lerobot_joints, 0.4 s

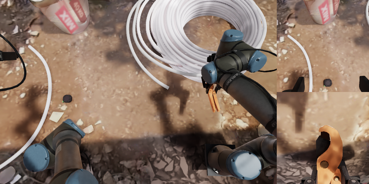R joints -65 -95 -114 -90 101 26, 347 -367 283, -48 -4 -87, -4 -100 6, 37. L joints -45 -54 -109 -85 72 41, 374 507 582, 49 2 -87, 1 -100 -1, 87. Camera 83 -1 1155, 27 2 -96, 3 -100 -1
{"right_j1.pos": -64.6, "right_j2.pos": -94.5, "right_j3.pos": -113.6, "right_j4.pos": -90.1, "right_j5.pos": 101.5, "right_j6.pos": 25.7, "right_grip.pos": 43, "left_j1.pos": -44.8, "left_j2.pos": -53.6, "left_j3.pos": -109.3, "left_j4.pos": -85.3, "left_j5.pos": 72.1, "left_j6.pos": 40.7, "left_grip.pos": 100}

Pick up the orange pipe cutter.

{"right_j1.pos": -61.9, "right_j2.pos": -96.5, "right_j3.pos": -111.9, "right_j4.pos": -91.4, "right_j5.pos": 103.7, "right_j6.pos": 28.8, "right_grip.pos": 0, "left_j1.pos": -44.8, "left_j2.pos": -53.6, "left_j3.pos": -109.3, "left_j4.pos": -85.3, "left_j5.pos": 72.1, "left_j6.pos": 40.7, "left_grip.pos": 100}
